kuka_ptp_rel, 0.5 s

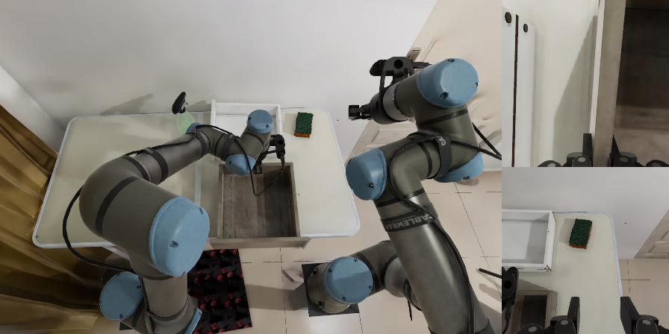R joints -74 -54 -110 -77 84 16, 373 -358 440, 51 1 -86, -2 -100 -3, 39. L joints -119 -111 -106 -51 93 59, 442 -86 70, 5 1 -100, -100 -3 -5, 14. Camera -84 -40 1028, 48 -2 -88, -6 -100 -1

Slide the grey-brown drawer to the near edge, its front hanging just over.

R: GRIP(39.0)
L: PTP_REL {A1 -2.48, A2 -2.39, A3 3.65, A4 -1.42, A5 0.10, A6 -2.48}
L: GRIP(0.0)
